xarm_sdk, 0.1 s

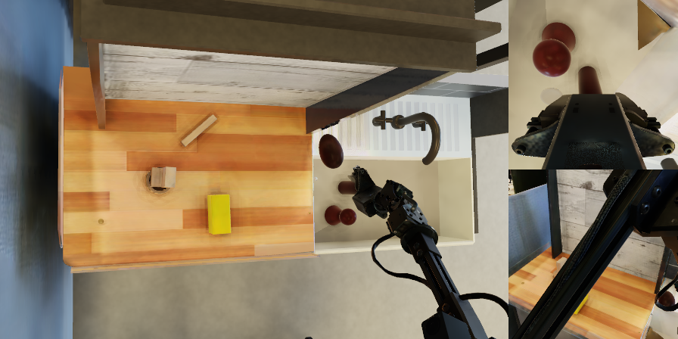R 353 -177 66, 22 -12 -97, 83 55 11, 44. Camera 342 258 792, 5 -30 -95, 1 -95 30
arm.set_servo_cartesian([352.5, -177.1, 66.5, 173.2, 12.7, 122.3])
arm.set_gripper_position(674)

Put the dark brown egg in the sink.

arm.set_servo_cartesian([358.7, -172.7, 107.7, 173.6, 11.1, 114.8])
arm.set_gripper_position(672)
